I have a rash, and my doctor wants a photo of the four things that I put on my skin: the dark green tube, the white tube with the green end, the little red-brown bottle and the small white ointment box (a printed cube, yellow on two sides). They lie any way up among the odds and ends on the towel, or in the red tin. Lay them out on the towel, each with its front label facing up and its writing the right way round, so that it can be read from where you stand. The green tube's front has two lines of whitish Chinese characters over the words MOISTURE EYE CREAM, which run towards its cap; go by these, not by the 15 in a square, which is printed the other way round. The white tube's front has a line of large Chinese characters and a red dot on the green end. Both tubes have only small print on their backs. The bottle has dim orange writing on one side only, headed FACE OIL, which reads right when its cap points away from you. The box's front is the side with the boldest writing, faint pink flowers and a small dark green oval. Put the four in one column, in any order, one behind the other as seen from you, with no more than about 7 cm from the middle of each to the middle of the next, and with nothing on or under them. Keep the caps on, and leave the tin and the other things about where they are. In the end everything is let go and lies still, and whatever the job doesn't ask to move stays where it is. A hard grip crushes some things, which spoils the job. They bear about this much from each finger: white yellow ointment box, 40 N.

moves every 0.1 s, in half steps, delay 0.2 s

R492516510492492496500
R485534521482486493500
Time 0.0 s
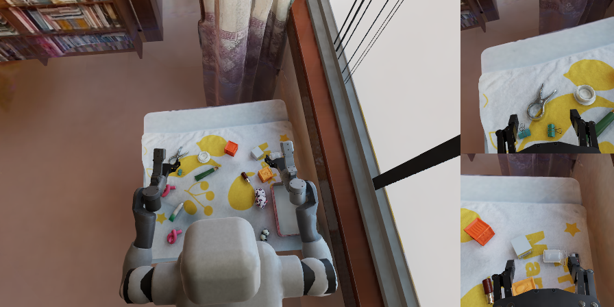C568 R550769358485559579598499520072e583758237 L433772352504558581600503493072e414760227

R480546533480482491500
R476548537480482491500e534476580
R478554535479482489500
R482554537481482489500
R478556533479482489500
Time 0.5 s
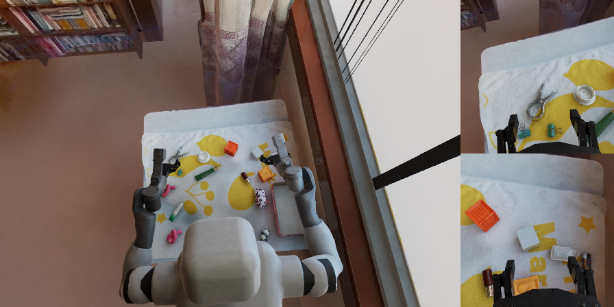C568 R545781365479573564594497535072e589754251 L433772352504558581600503493072e414760227

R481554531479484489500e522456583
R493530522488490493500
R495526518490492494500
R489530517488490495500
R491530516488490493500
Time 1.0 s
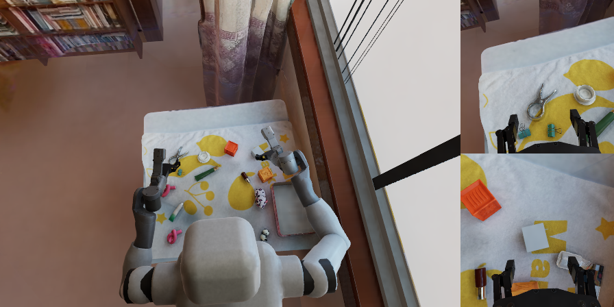C568 R540794371476584548588498547072e593745268 L433772352504558581600503493072e414760227

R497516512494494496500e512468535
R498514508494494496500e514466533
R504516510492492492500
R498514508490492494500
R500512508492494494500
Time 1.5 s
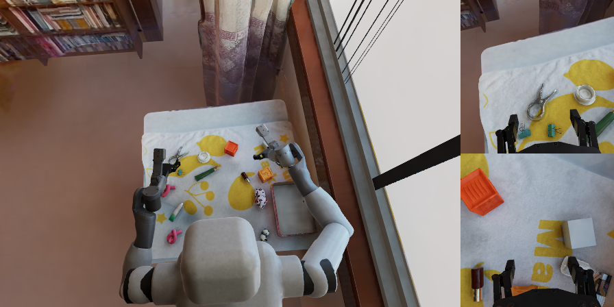C568 R538799372476589540585498553072e594739277 L433772352504558581600503493072e414760227

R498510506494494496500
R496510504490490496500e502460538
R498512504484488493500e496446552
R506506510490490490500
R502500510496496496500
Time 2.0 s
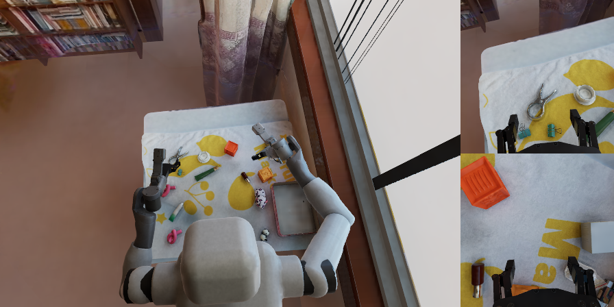C568 R537803373478593528579501561072e593732285 L433772352504558581600503493072e414760227

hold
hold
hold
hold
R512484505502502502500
